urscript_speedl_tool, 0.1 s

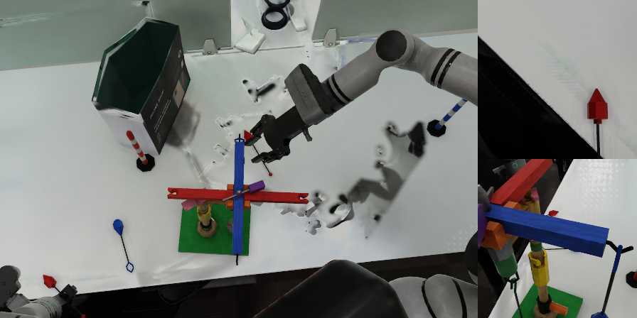R 34 808 331, -68 68 -26, -36 -1 93, 34. L -371 976 51, -15 97 19, 64 -5 77, 34. Camera 1017, 0 93 36, 100 0 0

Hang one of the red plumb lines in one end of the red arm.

speedl(in_tool([0.000, 0.000, 0.000, 0.00, 0.00, 0.00]), a=5) # right
rq_move(117) # right
speedl(in_tool([0.006, 0.000, 0.004, 0.00, 0.03, 0.08]), a=5) # left
rq_move(118) # left
